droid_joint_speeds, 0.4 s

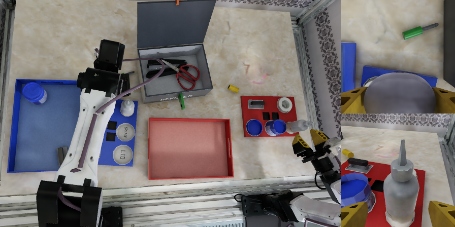R joints -67 89 18 17 -76 -53, 235 -446 80, 95 24 -21, 25 -97 1, 59. L joints -8 103 85 -54 -2 -15, 398 235 129, 31 -2 -95, 7 -100 4, 58. Camera 153 202 860, 20 -19 -96, -5 -98 19

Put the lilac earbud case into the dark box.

[0.00, 0.00, 0.00, 0.00, 0.00, 0.00, 0.35, -0.24, 0.31, 0.48, -0.22, -0.04, -0.26, 0.82]
